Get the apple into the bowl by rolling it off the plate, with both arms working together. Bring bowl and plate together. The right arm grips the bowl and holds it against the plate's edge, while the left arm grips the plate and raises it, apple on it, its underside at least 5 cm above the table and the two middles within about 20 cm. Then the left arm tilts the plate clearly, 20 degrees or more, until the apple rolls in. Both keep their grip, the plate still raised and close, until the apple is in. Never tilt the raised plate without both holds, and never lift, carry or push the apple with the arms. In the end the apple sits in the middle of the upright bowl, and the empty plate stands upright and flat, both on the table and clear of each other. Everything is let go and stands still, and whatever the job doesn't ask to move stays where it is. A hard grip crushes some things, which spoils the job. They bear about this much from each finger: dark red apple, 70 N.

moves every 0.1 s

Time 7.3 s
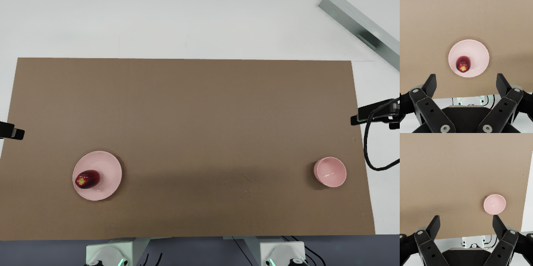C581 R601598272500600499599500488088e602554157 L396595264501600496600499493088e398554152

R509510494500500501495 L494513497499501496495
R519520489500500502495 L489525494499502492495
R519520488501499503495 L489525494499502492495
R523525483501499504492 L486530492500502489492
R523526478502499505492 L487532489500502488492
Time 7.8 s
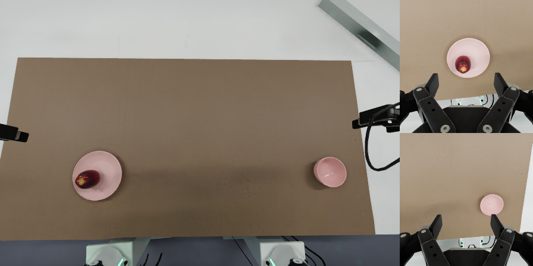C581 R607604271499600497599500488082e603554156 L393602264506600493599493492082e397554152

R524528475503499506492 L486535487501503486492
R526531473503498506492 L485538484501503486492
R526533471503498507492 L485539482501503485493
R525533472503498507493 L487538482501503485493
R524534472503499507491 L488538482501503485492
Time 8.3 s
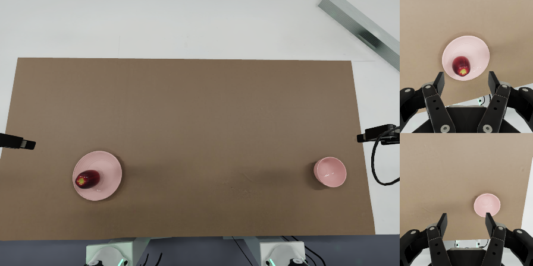C581 R620617263494600497599506489067e604552148 L385618260523597489596475489068e395554151

R524534473503499506493 L488537483501503485492
R523533474503499506493 L488537485502503485492
R523533475504499506492 L488538487502502485493
R523533476504499506492 L488539489501502486493
R522533476504499506492 L488541491501502486493
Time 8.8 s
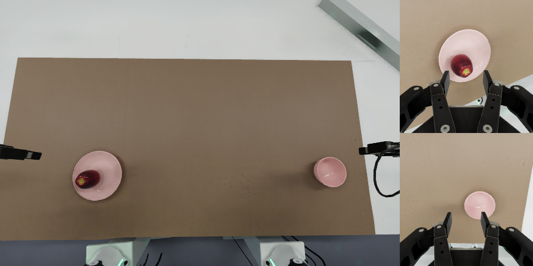C581 R631630256489599498599511489052e605552143 L379633254539591487590460486053e392554152

R522533476504499507492 L488542493500503486492
R521533477504499507493 L487543494500503485493
R522533477504499506493 L487543495500502485493
R521533478504499506492 L487543495500502485492
R520533479504499506493 L488542495500502486492
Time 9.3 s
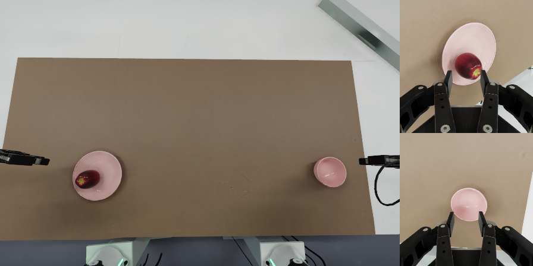C581 R642643248483599499598517490041e607551142 L374649250553583484582445484042e388557159

R520534480504499506493 L489541494500502486493
R520535481504499506493 L491541493500502486493
R520536483503499505493 L492540493500502486494
R518535486503499505493 L493537493500502486493
R513529492502499504500 L495528496500502489500
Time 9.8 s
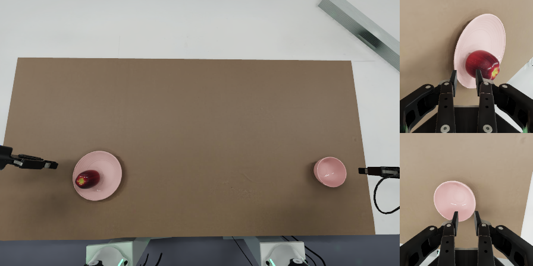C581 R650656240478598500597521492031e609552142 L369665246563575480573434483031e383561168

R509527496502500504500 L499523497501501491495
R506524498502500503500 L502517500501501492500
R504521499503500503500 L503513501501500493500
R504519499503500502500 L503511500501500494500
R503516499503500502500 L502510500501500495500
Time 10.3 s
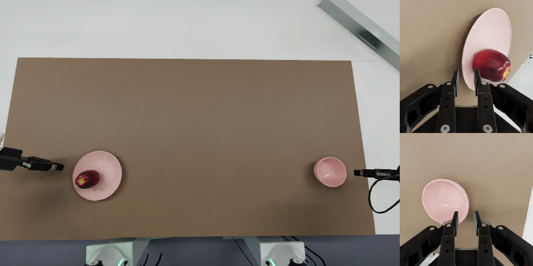C581 R653663238477597500597523492031e610552145 L369673244568571478568429483026e380564173

R502513499502500502500 L502508500502500495500
R502512500502500502500 L503508501502500495500
R502512500502500502500 L503507501502499495500
R502513501503499502500 L503508500501499495500
R502511501503499502500 L503506501501499496500
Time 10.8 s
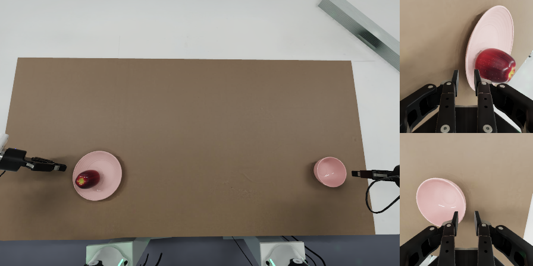C581 R654667238476597500597524492031e611552146 L370676243569569478566427482026e379565175

R501508501503500502500 L502504501502499496500
R501506502502500502500 L502502502502499497500
R500504502 L502500503502499497500
R500503503 L502500503502499497500
R500503503 L502500503502499497500
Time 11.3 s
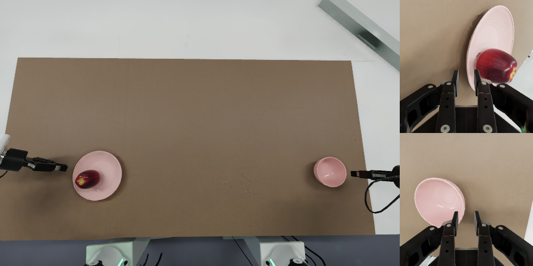C581 R654668238475597501597525492031e611552146 L370677243570568478565427482026e379566175

R500503502 L502500502
R500503501
hold
hold
hold
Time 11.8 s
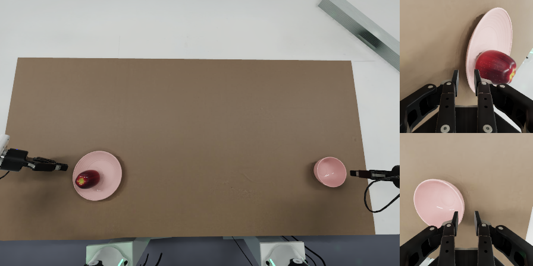C581 R654669238474597502596526493031e612553147 L370677244572567479564426482026e379566176

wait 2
R496507500 L505505500
R493516501 L510511500
R492519501 L516516498
R493519500 L518519498
R495515501 L517519497
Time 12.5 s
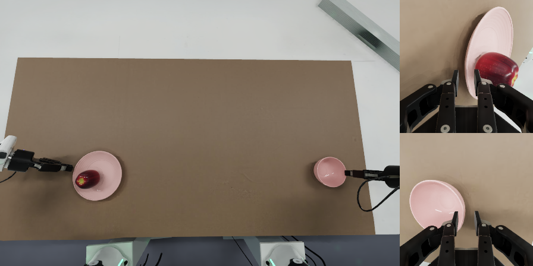C581 R653673238474597502596526493031e612553148 L374679243573566479563425482026e379566176

R496511501 L514516498
R497507502 L510511499
R497506502500500500492 L507509500
R497507502500500500492 L507508500
R496509502500500500492 L507509500
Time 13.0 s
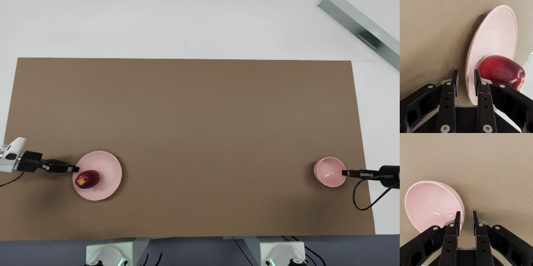C581 R652676238474597502596526492023e612553150 L378683242573565479563424482026e380566176

R495510502 L508509500
R496510502 L508508500501500502493
R496508502 L507507500501500502493
R497505502500499500494 L505506500501500502490
R497503502500499500494 L504505500
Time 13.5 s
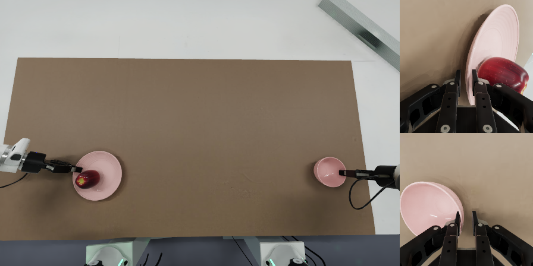C581 R652679238474597502596526492022e612553151 L379685241573565479563424482019e380566176

R497501502500499500494 L503504501
R497500502 L502503501
R497500502 L502503502
R498500502 L502503502
R498500502 L502503502
L502503501
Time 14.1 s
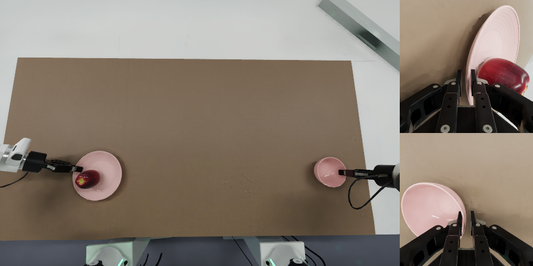C581 R651679238474597502596526493016e612553151 L380685242572566479563425482016e380566176

L501503500
L501503498
R502501500500501500484 L500503498500500501484
R502500500500501500484 L500503498500500501484
R501500500500501500484 L500502498499500501485
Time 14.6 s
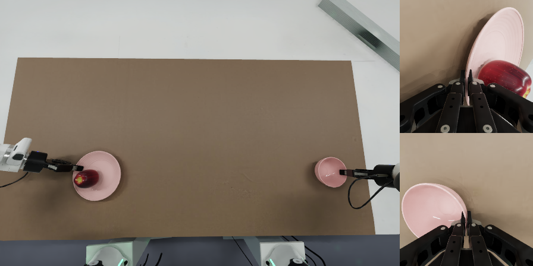C581 R651679238474597502596526493005e612553151 L380686242572567480564426481006e381566176

R501500500500500500495 L499501497499500500494
R500500500500500500495 L499501497499500500494
R500500500500500500495 L499501497499500500495
L499501497
L499501497
L499501497
L499501497
L499501497
L499501497
L499501497
L499501497
L499501497
L499501497
L499501497
L499501497
L499501497
L499501497
L499501497
L499501497
L499501497
R492494501 L500497498
R484489503 L500493498
R470486505 L503488499
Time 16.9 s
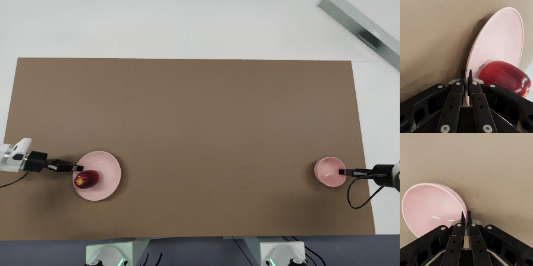C581 R649679239474597502596526494005e612553151 L380686242572567480564426481006e381566176

R458484506 L506483500499499500495
R449482505 L508478501
R458483500 L508478501499498500495
R458485498 L511474503
R458486497 L512471505500497500495
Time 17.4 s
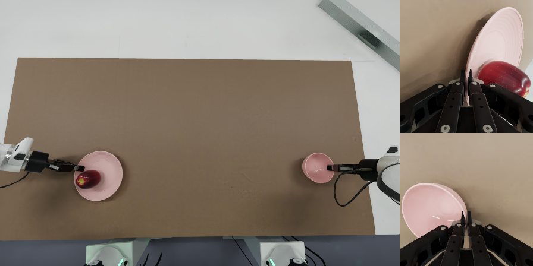C581 R635677243474597501596526494005e609553149 L382685242571567479565426482006e382565175

R453488499 L515469506500496499495
R462489498 L513471506500496499495
R461490499 L515471506501496498495
R459490499 L516472507501495498495
R454490500 L519472508501495498495
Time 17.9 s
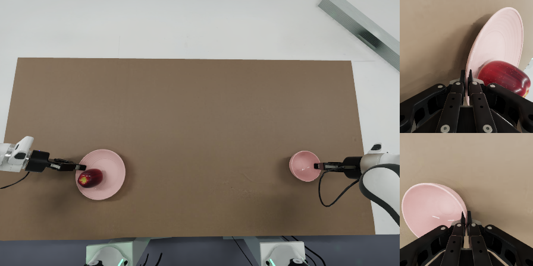C581 R620675245474596501596526494005e606552146 L386681243571568481566427484006e384563172

R463491499 L516474507500496498495
R462491499 L517474508500496498495
R461491499 L517474509501495498495
R455491500 L519473510501495498495
R464492499 L516475508501496498495
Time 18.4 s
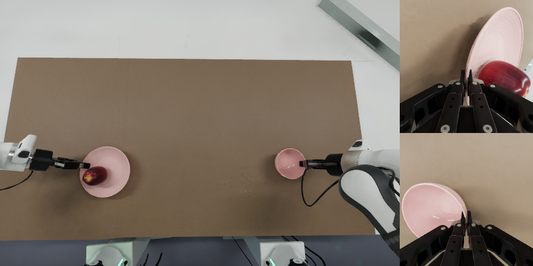C581 R607675247473596501596527494005e604552146 L391679245571568484567427486006e386561170

R462492499 L517474508500496498495
R461492499 L518474508500495498495
R456492500 L520474509501495498495
R465492499 L517476508501495498495
R464493500 L518475508501495498495
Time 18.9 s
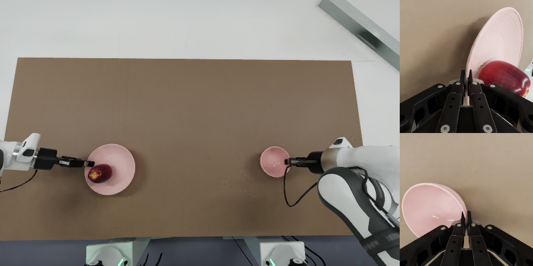C581 R590675249474596501596526494005e602552146 L396678247572568486567427488006e387560168

R463493501 L518475508501495498495
R457494502 L520475509501495497495
R465494502 L517475508501496497495
R463495504 L518476508501496498495
R462496506 L518476509501496498495
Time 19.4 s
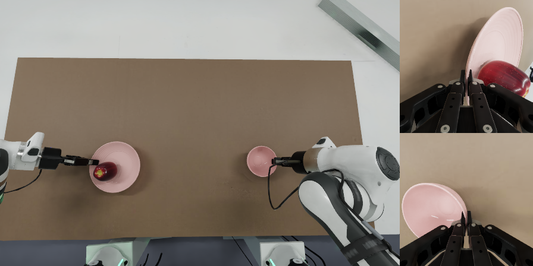C581 R576674250474597502596526494005e600552146 L401677249572568489568427491006e389559166

R456497508 L521475510501495498495
R464498508 L518475509501496497495
R462499509 L518476509501496497495
R460499511 L519476509501495497495
R455499512 L520476510501495497495
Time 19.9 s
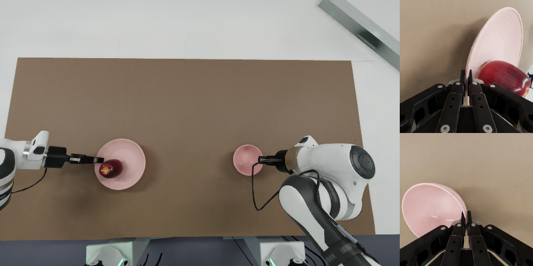C581 R562674251474597502596526494005e598552148 L407676251573568492568427493006e390559165

R463499510 L518476508500496498495
R461499510 L518476509500496498495
R460499511 L519475510501495498495
R455499512 L521475511501495497495
R464499510 L518476509501496497495
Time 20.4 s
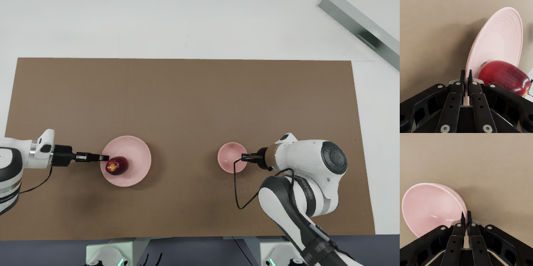C581 R549674253473596502596527494005e595553153 L412675253572569494569427496006e392558164

R463500510 L519476508501496497495
R462500511 L519476509501495497495
R457500512 L522476510501495497495
R466499511 L518476509501496497495
R464500512 L519476509501496497495
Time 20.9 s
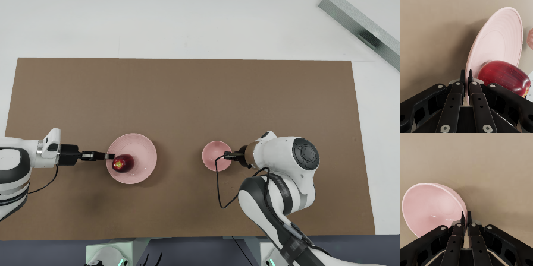C581 R532675255472596501596528493005e592555159 L417675255572569497569427499006e393557163

R463500512 L520476510502496497495
R458500513 L522476511502495497495
R466499511 L519476509501496497495
R464500512 L520476509501496497495
R463500512 L520476510501496497495
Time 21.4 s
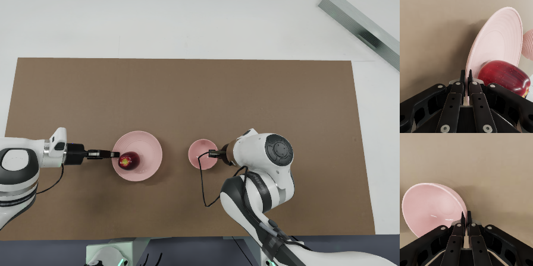C581 R518675257472596501596528493005e589558165 L423675256572569500569428501006e395557162

R462499513 L520476511501496497495
R464499512 L519476510501496497495
R469499511 L517477509501497496495
R475499510 L515477508502497496495
R480498509 L513477508502497496495
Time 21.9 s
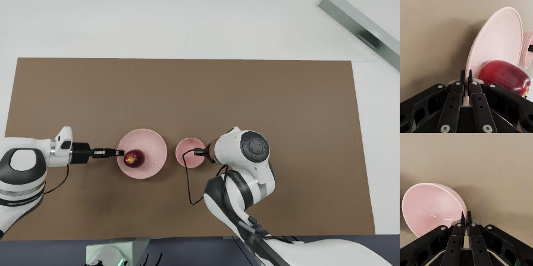C581 R507676258472596501596528493005e585561170 L427675258572569502569428503006e396557162

R483497508 L512477508502497497495
R486496508 L512477507501498497495
R488496507 L512476507501498497495
R490496507 L511476507501498496495
R490496506 L511476508502498496495
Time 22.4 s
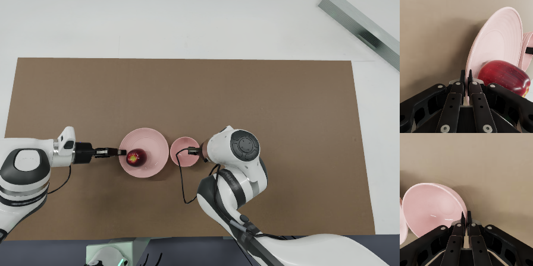C581 R501677259472596501596528493005e583563172 L428676259572569503569428504006e396557162

R490496506 L511476507502498496495
R492496505 L510476507502498496495
R495496505 L509476506501499496495
R496495504 L510475506501499496495
R496494504 L511475506501499496495
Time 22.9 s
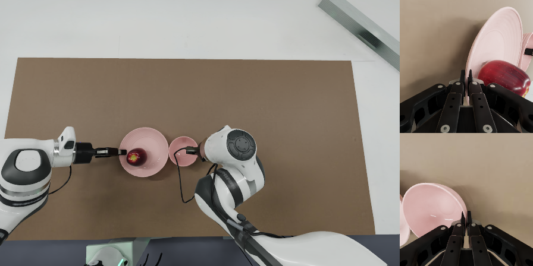C581 R500677260473596501596527493005e582564173 L428676259572570504569428505006e396557162

R496494504 L511475506501499496495
R496495502 L511476505501500496495
R496498500 L510480504501500496495
R496500497 L510485502500501496494
R495502496 L510490501500501496494
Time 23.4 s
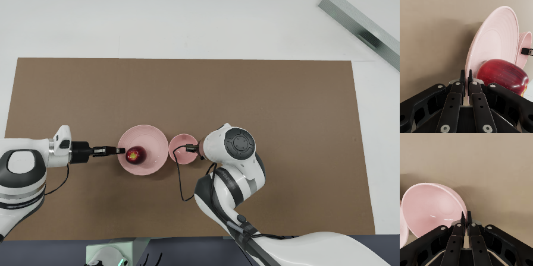C581 R500675262475597503596526492005e583564173 L429671260572569507569428504006e396556159

R495503495 L510493501499501496494
R495503495 L509494501499501496494
R495503495 L509494501499501496494
R495503495 L509494501499501497494
R495503496 L509494501499501497494
R495503496 L509494501499501497494
R495503496 L509494501499501497494
R495503496 L509494501499501497494
R495503496 L509494501499501497494
R495503496 L509494501499501497494
R495503496 L509494501499501497494
R507503496 L509495501499501497494
R516503496 L510495502499501497494
R518503496 L510495502499501497494
R515502495 L507491501
R512501495 L498492502
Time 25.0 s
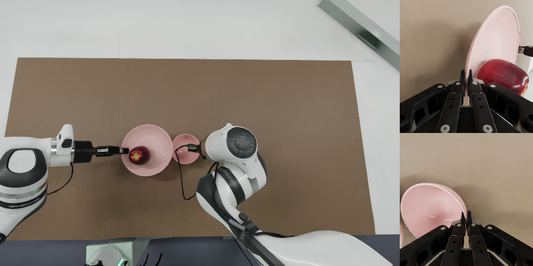C581 R502676262475597502596525491005e583564174 L434668260575566505566425504006e397556159

R507499496 L491495503
R503499496 L488499503
R501499496 L487503502
R502499498 L487506502
R501499499 L486508501
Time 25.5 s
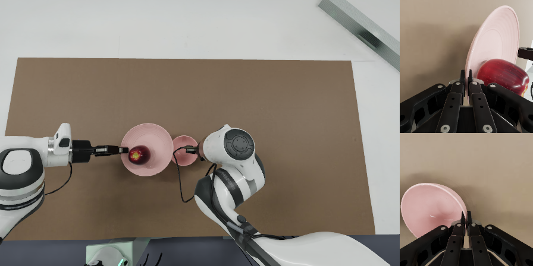C581 R500676260475597502596525492005e583564174 L435665260576565505565424504006e397555157

R500500500 L486509501
R498500501 L486509502
R496500502 L486509501
R498500503 L488509501
R500500503 L491509500
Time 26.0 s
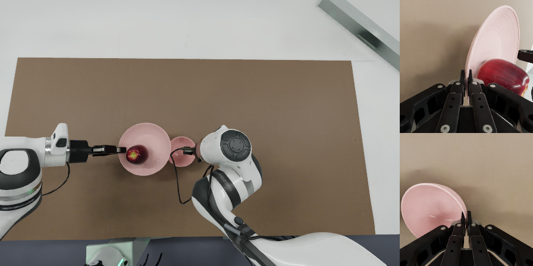C581 R498676259474597501596526493005e582564174 L432665260575566506566425504006e397555157

R503501504 L495508500
R505500504 L499507501
R505500503 L500505501
R506500503 L501504501
R506500503 L501501501
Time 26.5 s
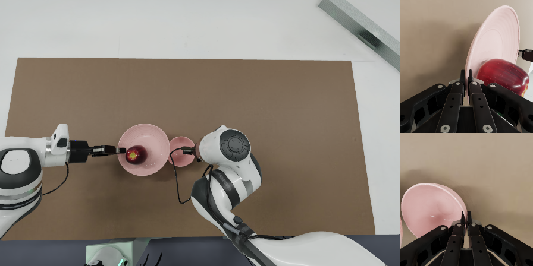C581 R498676260474597501596526493005e582564174 L431667260574567505567426505006e397556158

R505500503 L502500502
R504500502 L502499502
R503500501 L502499502
L502499502
L501499502
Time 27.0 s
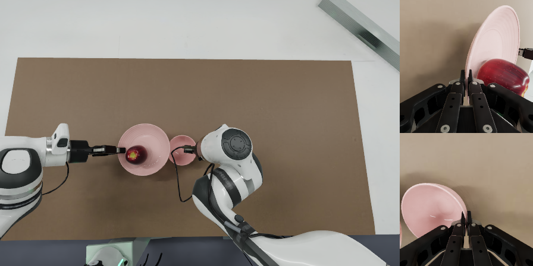C581 R499676261474597502596526492005e582564174 L431667260574567505567426504006e397556158

hold
R501500498
R501500498
R501500498
R501500498
hold
R501499499
R501498499
R501498499
R501498500 L500495499500500504494
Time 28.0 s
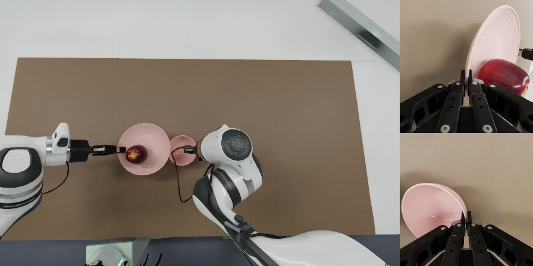C581 R499676260474597502596526492005e582564174 L431667261574567505567426504006e397556158

R502498502 L500490499500500508494
R502498503 L501482499499500514494
R502499503 L502473498498498518494
R502499503 L505465496498498521494
R501499503 L506463495499497522495
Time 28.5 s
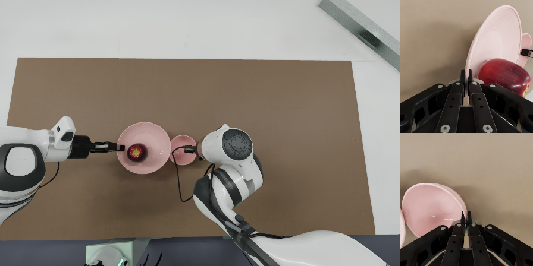C581 R499676261474597502596526492005e582564174 L431662262559581502581441503006e399555155

R501499502 L506467493500497520495
R501499502 L506472493500497517495
R501499502 L504477493500497514495
L502481495500497512495
L500485495500497509495
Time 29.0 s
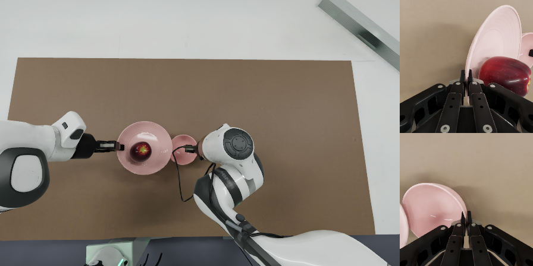C581 R500676261474597502596526493005e582564174 L434654262541591502591459504006e401553148

L500486495500497507495
L500487494500498507495
L501486494500498507495
L501488493499498505495
L501488492499498505495
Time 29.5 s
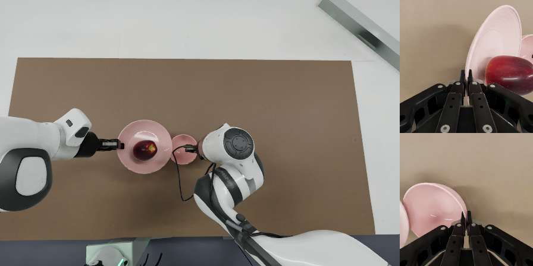C581 R500676261474597503596526493005e582564174 L435652263535594503594465504006e402553147

L500488491499498505495
L500489491499498504495
L500491491499497503494
L498492491499498502494
L497493491
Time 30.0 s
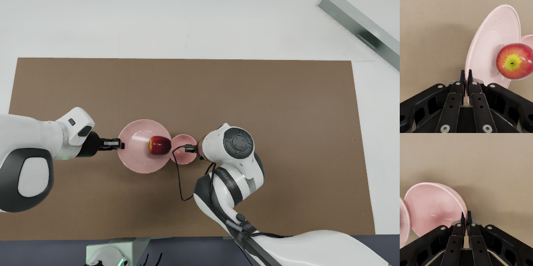C581 R500676261474597502596526493005e582564174 L436651263532595502595468504006e402553147

L497493491
L498493491
L498494492
L498495494
L498498495
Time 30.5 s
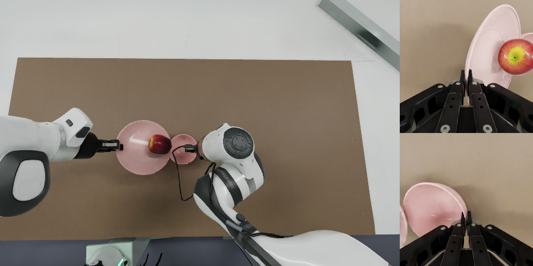C581 R499675261474597502596526493005e582564174 L435648261531595502595469505006e402553146

L499501497
L499503498
L499503499
L499502501
hold
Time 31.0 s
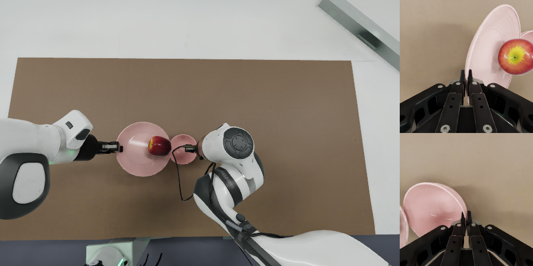C581 R499675261474597502596526493005e582564174 L435649260530595501595470506006e402553145

L500500503
L500500503
L500500502
hold
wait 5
R499500506 L502495501500500503495
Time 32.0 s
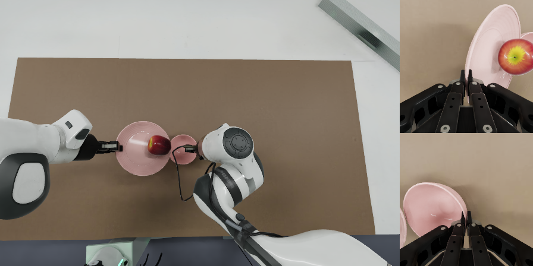C581 R499676261474597502596526493005e582564174 L435649261530595502595470506006e402553145

R499500511 L503490501500500507495
R500500515 L506482501499500512495
R500500518 L510474502499499516495
R501500515 L513469501498499518495
R502500511 L514467502498499519495
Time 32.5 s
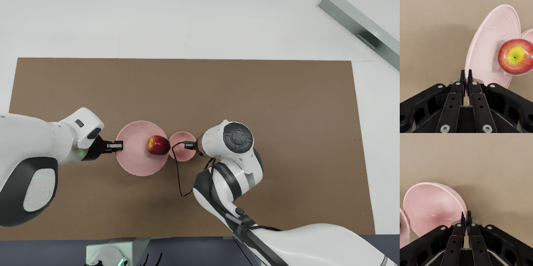C581 R499676264473596502596527492005e582565176 L437643260513599502599487506006e403553144

R502500507 L514469502498500519495
R503500505 L515473504497500519495
R503500504 L518477506497499519495
R503500504 L519482509496499517495
R503500504 L517490512496499513495
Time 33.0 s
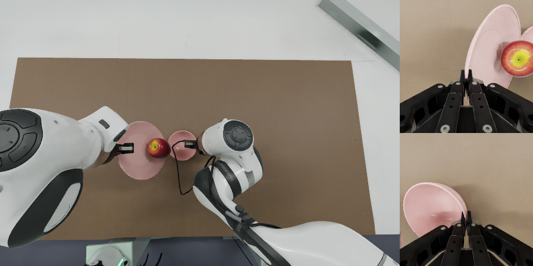C581 R499676265473596502596527492005e582566177 L441633258489599502599511506006e406553145

R502500503 L516494514496499511495
R501501502 L513496514497499510495
L513496512497499509495
L513496511497499508495
L512496509497499506495
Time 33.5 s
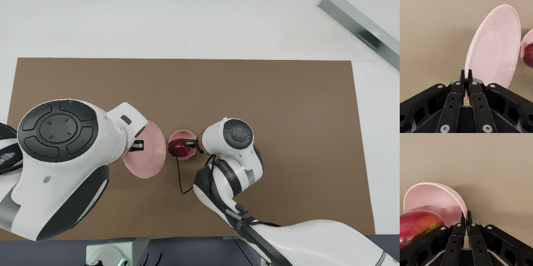C581 R500676266474597501596526493006e582566177 L445630260477597501597523506006e408555152

L510497509497499506495
R498496501 L509499508497499507495
R498495501 L510501508497499508495
R498495500 L509503508497499506495
R499497499 L507505508497499504495
